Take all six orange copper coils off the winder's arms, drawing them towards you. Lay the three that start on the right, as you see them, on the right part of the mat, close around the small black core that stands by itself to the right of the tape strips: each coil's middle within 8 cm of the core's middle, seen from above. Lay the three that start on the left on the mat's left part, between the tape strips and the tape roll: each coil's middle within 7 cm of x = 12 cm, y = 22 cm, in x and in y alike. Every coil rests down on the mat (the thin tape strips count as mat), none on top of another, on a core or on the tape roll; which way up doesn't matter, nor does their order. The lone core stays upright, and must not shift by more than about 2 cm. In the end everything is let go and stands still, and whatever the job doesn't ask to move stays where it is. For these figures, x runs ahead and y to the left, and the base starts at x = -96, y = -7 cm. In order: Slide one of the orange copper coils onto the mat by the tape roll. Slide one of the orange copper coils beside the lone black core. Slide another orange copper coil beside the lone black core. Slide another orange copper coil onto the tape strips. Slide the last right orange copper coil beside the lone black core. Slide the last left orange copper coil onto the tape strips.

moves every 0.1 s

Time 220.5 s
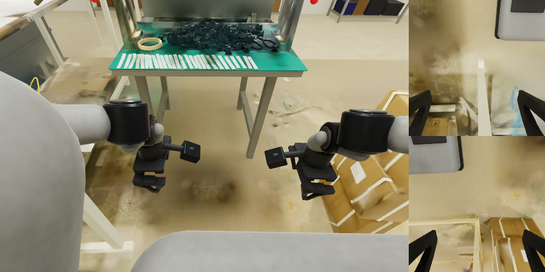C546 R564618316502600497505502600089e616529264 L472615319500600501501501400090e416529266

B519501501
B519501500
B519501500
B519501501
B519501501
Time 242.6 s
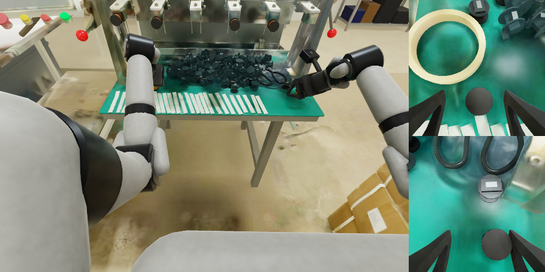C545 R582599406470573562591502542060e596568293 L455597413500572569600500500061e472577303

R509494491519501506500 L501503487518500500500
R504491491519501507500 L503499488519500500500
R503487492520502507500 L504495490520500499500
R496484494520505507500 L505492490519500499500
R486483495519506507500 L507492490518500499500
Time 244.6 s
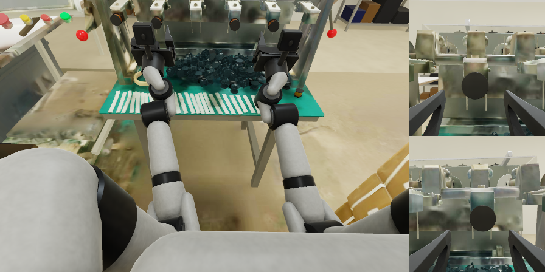C545 R548548403499452588600501502060e558599281 L468546404500451587600499500061e487599281

R504482508509502500500e481492513 L500490508507500501500
R504487507506501500500 L499495508504500500500
R503490505505501499500 L500495507
R504488504505501499500 L500494505503500500500
R503487504505501499500e489494507 L500494505503500500500
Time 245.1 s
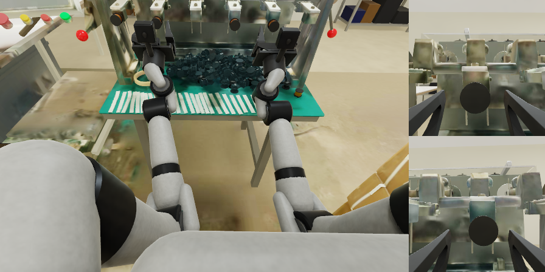C545 R548546407499446584600501501060e553597285 L468545407500446584600500500061e486596285

R504488504504501499500e487494507 L500497506502500500500
R504489504504501500500 L500495505503500499500
R503491502504501500500 L500495503
R505492501503501499500 L500496501
R504490499 L499497500
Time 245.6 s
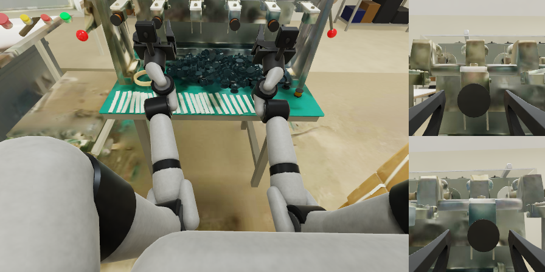C545 R548545409499444583600501501060e550595286 L468544408500444583600500500061e486595287

R504490499 L499497500
R504492499 L499497500
R504492499 L500497500
R504492499 L500497500
R504491499 L500497500
R504491499 L500498500
R504491499 L500497500
R504492499 L500497500
R504492499 L500498500
R503493499 L500498500
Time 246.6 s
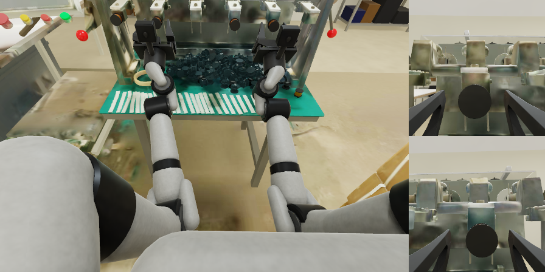C545 R548544408500443582600501501060e550595287 L468544408500444583600500500061e486595287

R503495499 L500498500
R503495499 L500498500
R503495499 L500498500
R503495499
R501495499
R500496499
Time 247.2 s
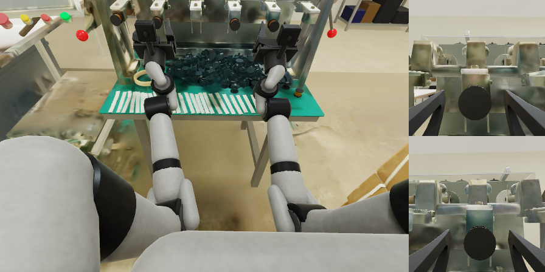C545 R549544408500442582600501501060e550595287 L468544408499443582600499500061e486595287

R501497499
R501498499
hold
R500499500500501500494 L500499499500500500494
R500499500500501500494 L501499499500500500494
R500498500500500500488 L500499499500500500488
R500498500500500500488 L500499499500500500488
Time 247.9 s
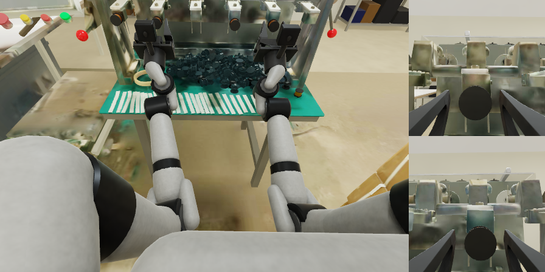C545 R549544408500442582600500501047e550595287 L468544408499443582600499500047e486595287

R501499500500500501488 L500499499500500501488
R501499500500500501488 L500499499500500501488
R501499493499500501488 L500500492499500500488
R501500485498500500488 L500501484498501500488
R503510484491500500488 L494511485490501501488
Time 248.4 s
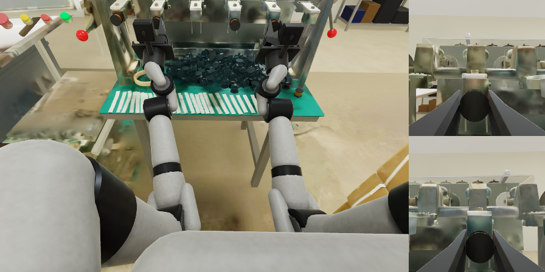C545 R549542405500444583600500501026e550597284 L467543405499445584600498500027e486597284

R508522489483501500488e496514476 L487522489483500501488
R510533495481501500494e496511480 L483532494481500501494
R508534498483500501494 L484534497483501502494
R505525500488499501494 L487527499487501502494
R505523500489499500504 L488526499489501502504
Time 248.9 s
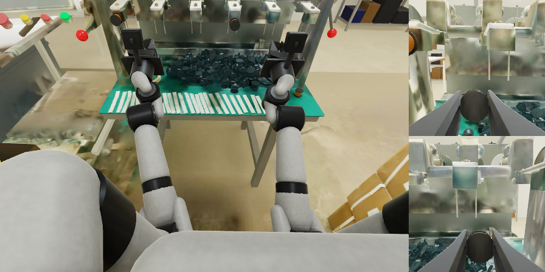C545 R553556404500469595600500500026e549601277 L460557403500470595600498500026e484601278

R507529501488500500500 L487528501488502501500
R509530501488500501500 L484530501487502501500
R510532502487500501500 L483531501487504502500e482502496
R510530503486500500500 L484529501487505502500e479501497
R509525502488500500500 L484526502488504502500
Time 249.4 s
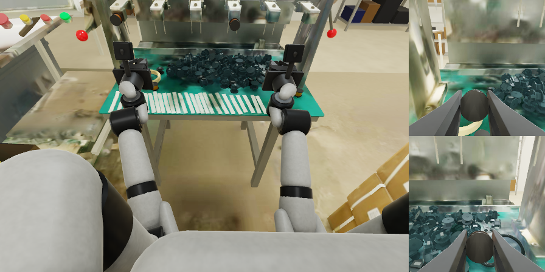C545 R557572405500491600600500500026e551602275 L452572404504491600600499496026e478602277

R510524503488500501500 L486525504487506502500
R510525504486500501500 L483528505485507502500
R508518504490500500500 L484521502489504502500
R507516505489499500500 L486518503488505502500
R509523506484499500500 L484523505484508502500
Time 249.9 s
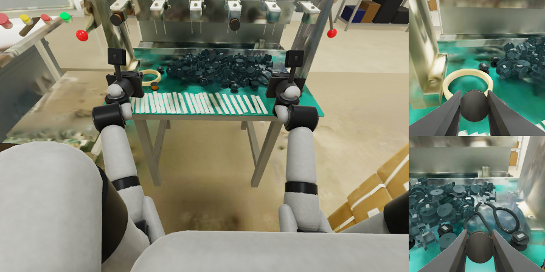C545 R562584407500513599600500500026e553601278 L445585406514514598599498486026e469599279

R512523507482500500500 L476522506482507504500
R510517508483500500500 L477517506483507505500
R509512508483499500500 L481511506483507506500
R509509507482500500500 L480509505482506506500
R507506507482500500500 L484506506482504506500
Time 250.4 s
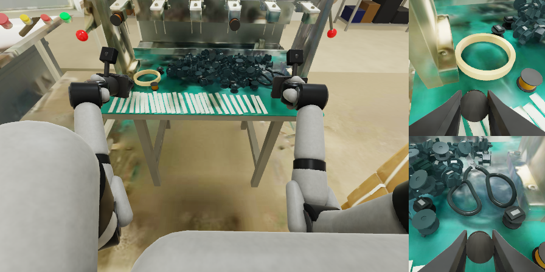C545 R566594410499544590600501500026e556594288 L435594409523544587597498476026e454589287

R504504508482500499500 L490504507482504507500
R503502509482500499500 L494503506482503507500
R502502508482500499500 L494502506481501507500
R501501507482500499500 L494501505482499506500
R500500506482500500500 L495499505483500506500
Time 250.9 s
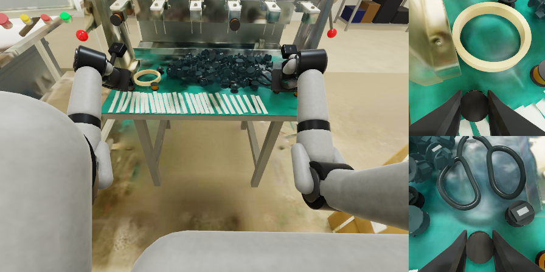C545 R567598413499569572600500501026e559581301 L435599412521570569596498473026e447573298

R501497504489500500500 L495497502490500504500
R501498502494500500500 L495497500494499503500
R500505499495500500500 L495504498495499502500
R501509499494500500500 L496507498494500502500
R500505500495500500500 L498504499495500502500
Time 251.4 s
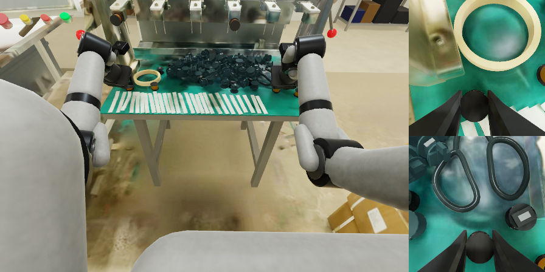C545 R567599415499578562600500501026e560571307 L434599413517579559596499473026e447563303

R500505499495500500500 L497505499495500502500
R501505499495501500500 L498505499495500502500
R501505498497501500500 L499504499497500501500
R500505498 L499504498
R500505498 L499504498
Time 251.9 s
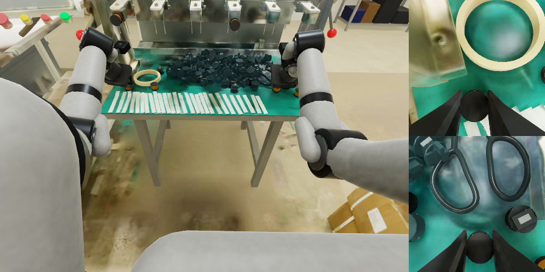C545 R567599415499581559600500501026e560567309 L433600414516582556596500473026e448559305

R500505497 L500504498
R500505497 L500504498
R500505497 L500504498
R500506497 L499504498
R500506497 L499504498
R500506497 L500504498
R500505498 L499504498
R500505498 L499504498
R500505498 L500504498
R500505498 L500504498
R500505497498500500535 L499503498499500500536
R500505497498500500535 L499504498499500500536
R500503498499500499524 L499503498499500500525
R500501499499500500506 L500501499500500500506
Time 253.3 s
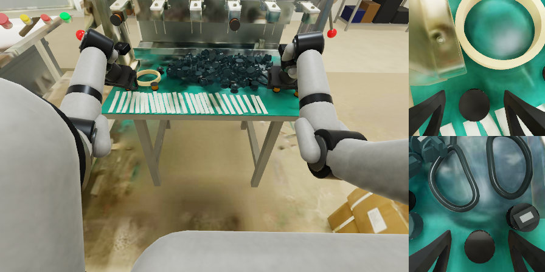C545 R567600415499581558600501501059e560567309 L433601413516582555596500473061e448559305

hold
hold
hold
R500495497508500500500 L500494497508500498500
R499491494516500500500 L499490494515500496500
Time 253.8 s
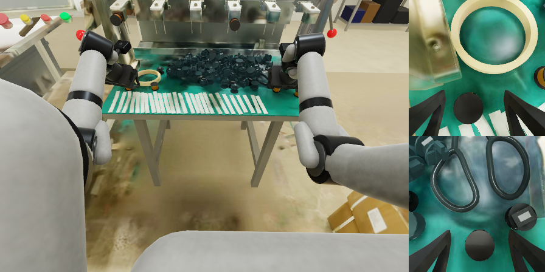C545 R567598415499577564600501501060e560572306 L435597414519576562596500472061e448565302

R500496490519500500500 L496498488517499495500
R502504487518501500500 L493506485516499495500
R502502488518501500500 L499503487517500495500
R500495489519500500500 L501497489518499495500
R491492490519500500500 L505494491518498494500
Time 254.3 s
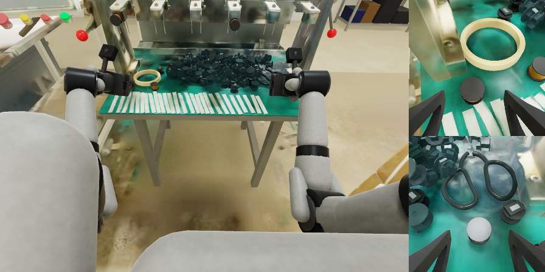C545 R567595410500551586600500501060e557592291 L433595408522551583596501474061e449586288

R483491491519500500500 L506493492517497494500
R473489493518500501500 L507489494518495495500
R469485494518500501500 L507484495518494495500
R467478495519500501500 L507480495518494495500
R467475494519501501500 L506477496518494495500
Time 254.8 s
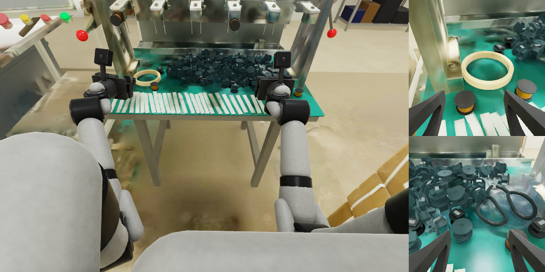C545 R553587408498520598600500502060e551600279 L436587406517521596598500483061e461597281

R468471494518502501500 L506470496518493496500
R466467494518501501500 L506467496518492497500
R466462495519501501500 L506461496519493497500
R466461495519501501500 L508460496518494497500
R467461495518501500500 L507456496518495498500
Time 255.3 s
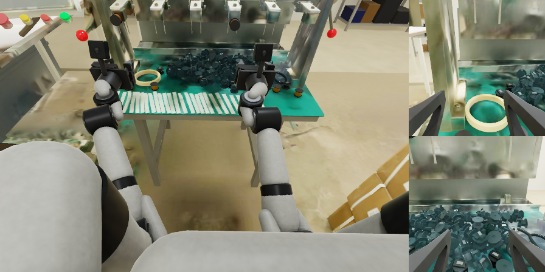C545 R535569405499487599600500501060e545601276 L438569404505489599600500495061e472600280

R468456495518501500500e479493504 L507452496519495499500e509498503
R471453496519501501500e476490507 L505451496520496499500e505496506
R472449497520500502500 L506450497520498499500
R482459500519500501500 L504455500520499499500
R489462501520500500500e487486515 L504464503520500499500
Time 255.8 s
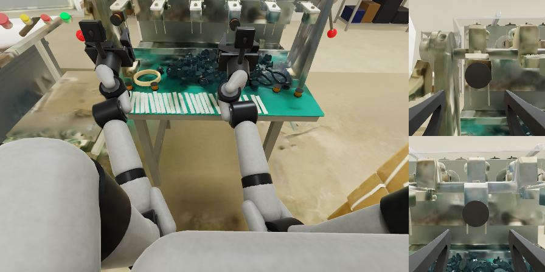C545 R523548403499455589600500501060e538597281 L440546402500455589600500501061e475598283

R496475505514501501500e485487513 L502481508513501499500
R499489508507500501500 L501491510506501499500
R499494508504500500500 L499495508503500500500
R501494506503500500500 L500495506503500500500
R499494505503500501500 L499496506
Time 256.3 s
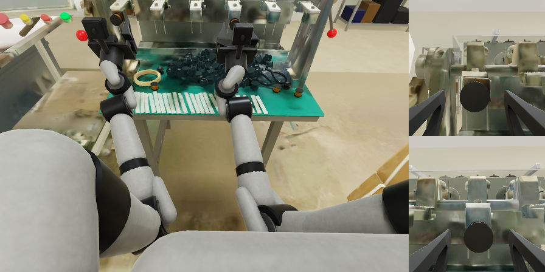C545 R522544407500445584600500500060e535592285 L440543406500446584600500501061e475594288

R501494505503500501500e494493506 L499497506502500499500
R501495505503500501500e494493506 L499496505503500499500
R500494504 L500497506503501499500
R499496503 L499497504
R500496501 L500498502
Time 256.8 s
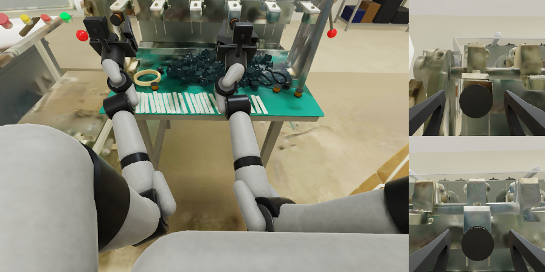C545 R522543409500443582600501500060e534590288 L440542408499444583600499501061e475592291

R500496500 L500498500
R500497500
R500497500
R500497500
R500497500
R500497500
R499498499
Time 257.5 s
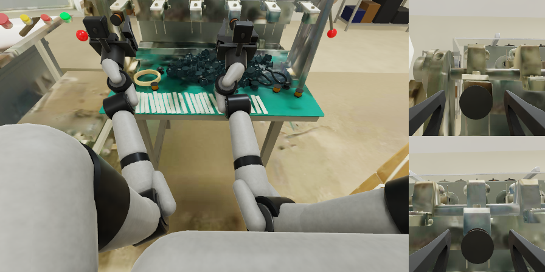C545 R522543409500443582600501500060e534590288 L440542408499443582600499500061e475592291

hold
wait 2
R499500498501500500494 L501499500500500500494
R498501498501500500494 L501499499500500500494
R499502499500500500488 L501498499500500501488
R500502499499501500488 L501499499500500501488
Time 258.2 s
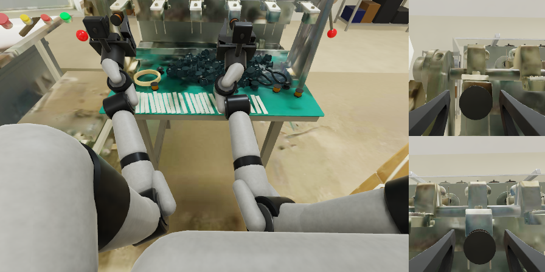C545 R522543408500442581600501501047e533590288 L440542408499443582600499500047e475592290

R501501499499501500488 L501499500500500500488
R500501499500500500488 L501499500500500500488
R502500492498501500488 L501500491498500500488
R501501484497501500488 L501500483497500500488
R511511483490500500488 L501510484490499500488
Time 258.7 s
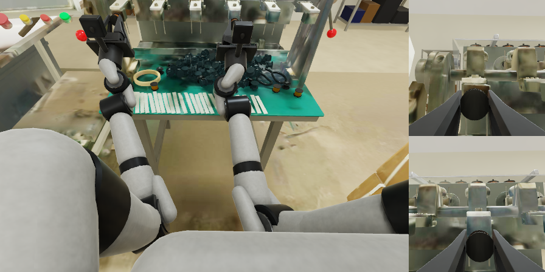C545 R522542405500445583600501500026e533593284 L440541404500446584600499500027e475595288

R520524489483500500488 L501522490484499500488
R527534493482500500488 L502531495482499501494
R525535495484500501494 L502532498484499501494
R521531496486500501494 L502531500486499501494
R522529497488500501494 L501530500487500501504
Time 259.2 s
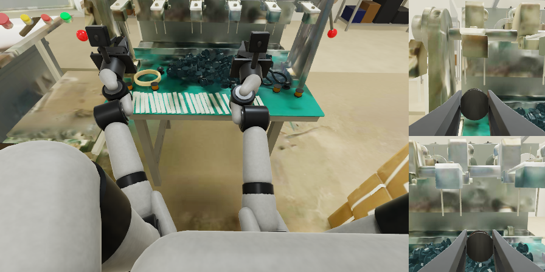C545 R533556402500469595600500500026e534599275 L441556403500470595600498499026e475600281

R523530497488499500504 L501530500487499501500
R525533497487500500500 L502530501487499501500
R517522497491500501500 L502520501492499501500
R517519498491500501500 L500519500492499501500e492501495
R522523498489500501500 L501525501489499501500e491501495
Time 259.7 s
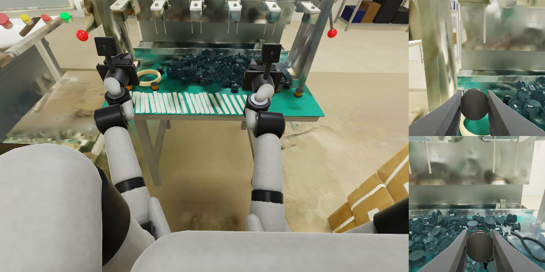C545 R542569402500488599600500500026e536601271 L442569404500488599600499500026e473601278

R528528497488500500500 L501531502486500501500
R517520497492499500500 L501519501491500501500
R518518497491500501500 L501518502490499501500
R523519498488500501500 L502523503487499501500
R530522498487500500500 L501525504486499501500
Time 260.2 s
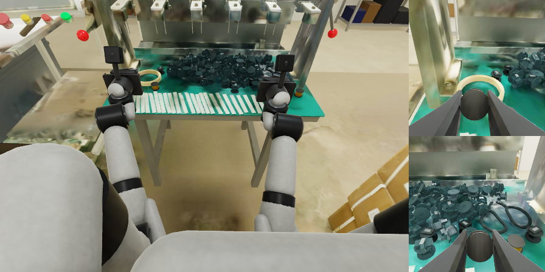C545 R554583401500508600600501500026e539602271 L443581405501508600600498500026e471601278

R529518499486500500500 L500522505486499501500
R529516499485500500500 L501523505483500501500
R523508500489500499500e518497511 L501515504487500502500
R524506501487500499500e522495516 L501511505486500502500
R524509502484499500500 L501514505483499501500
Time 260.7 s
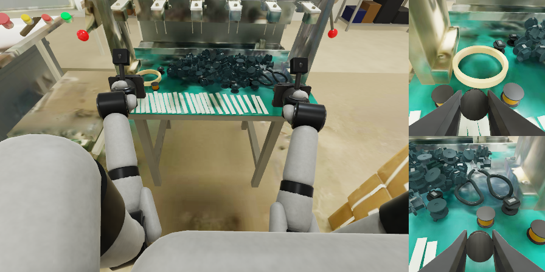C545 R567592401500534594600501500026e546601277 L444592407501534594600498500026e467597283

R519502503489500500500 L500507504488499501500
R512502505488499499500 L500502505488500502500
R513507505483499499500 L500507505483500502500
R513502505489500499500 L499503505488500502500
R506496506489500499500 L499497506488500502500
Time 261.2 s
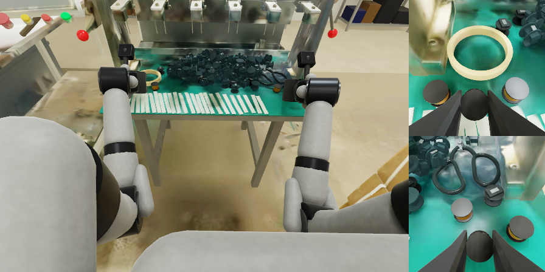C545 R573595403499554584600501500026e554594288 L444595410501555583600498500026e463588293

R501505506483500500500 L499505506482500501500
R501503507480500499500 L499504506479500501500
R502501506481500499500 L498499506481500502500
R503500504488500499500 L497497504489500502500
R503501502494500499500 L497498502494499502500
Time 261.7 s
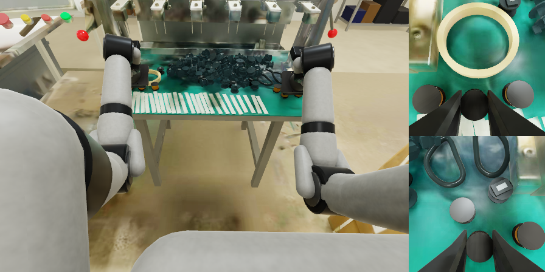C545 R573597406499575566600501501026e560582300 L445597413501576565600499500026e460573304

R503505499495500499500 L497504499495499501500
R503507498494501500500 L498508498494499501500
R503507498494501500500 L499504499494500501500
R502508498494500500500 L499505499494500501500
R502509498494500500500 L500506499494500501500
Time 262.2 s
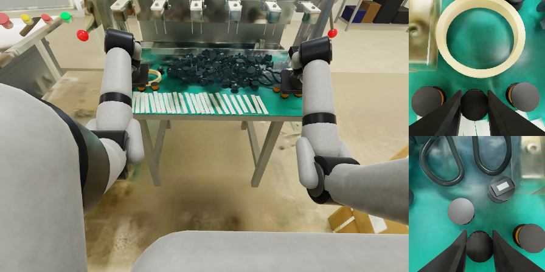C545 R573598407499579561600500501026e561578303 L444599413501581559600499500026e460567307

R503509497495500500500 L499505498496500501500
R502509497497501500500 L499504498
R503509496 L500504497
R503509496 L500504497
R503509496 L500504497
R502509496 L500504497
R503509496 L500504497
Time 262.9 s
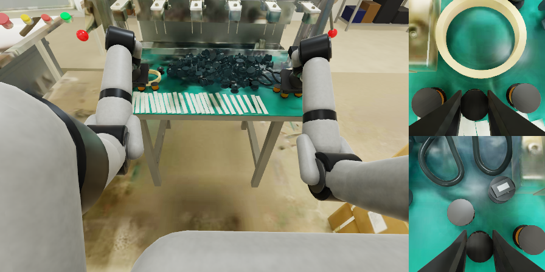C545 R573598407499580560600500501026e561577304 L444599413501582558600499500026e460565308

R503509496 L500504497
R503509496 L500504498
R503509496 L500504498
R503509496 L499503498
R502509496 L500503498
R503508496 L499504498
R503508496498500500514 L500503498499500500514
R503508496498500500511 L500503498499500500511
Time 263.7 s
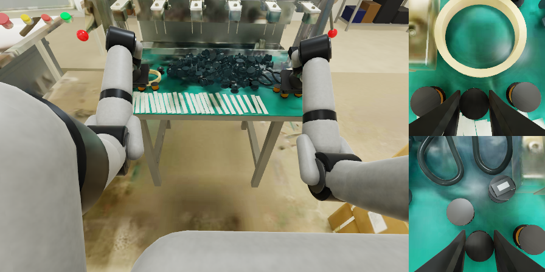C545 R573600406499581559600500501033e561577303 L445600412501582557600499500033e460565307

R502507497498501500507 L499503499500500500508
L498496502
R500497500 L498494502
R500496500 L498495502
R500494497504500500500 L498493499505500501500
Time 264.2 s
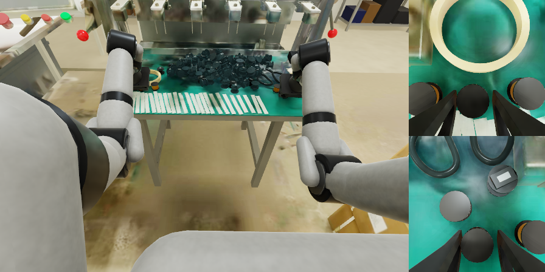C545 R573602406499581558600501501036e561579302 L445602412501582557600499500037e460568306

R500491494509500500500 L498491496509499501500
R500492488514500499500 L497492488514499501500
R500495482517500499500 L498494483517499500500
R500496479516500500500 L496495480517499500500
R500496480513500500500 L496495482514499500500
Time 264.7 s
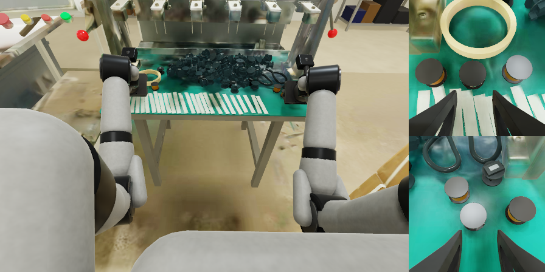C545 R574599398500565576600500500036e559593289 L445599405501567574600499500037e461586294

R497493484512500500500 L498491486512500501500
R497493491507500500500 L497492494508500501500
R497490489508500501500 L497486491509499500500
R497481484511499500500 L497478486512499500500
R498486487508500500500 L497483490510499501500
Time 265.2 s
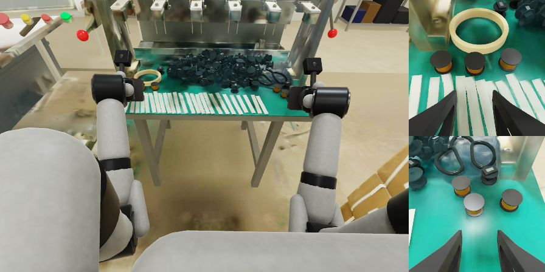C545 R574594392500553585600500500036e556600280 L444595398501554584600499500037e462595284

R498496495 L499494497504499501500
R498496500 L499494502
R497495501 L499492503
R497495501 L498492503
R497494501 L498492502
R497495501 L499492502
R497495501 L499492503
R497495501 L498492503
R497495501 L498492503
R497495501 L499492502
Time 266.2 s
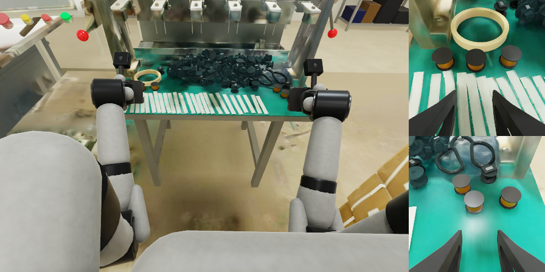C545 R574594391500552585600500500036e555601278 L444595397500554584600500500037e462596282

R498495501 L499492502
R499496500 L499494502
R500498500 L499494502
R500498500 L500494502
R500498500 L500494502
R500498500 L499494502
R500498500 L499494502
R500498500 L500494502
R500498500 L500494502
R500498500 L499494502
R500498500 L500495502
L500496502
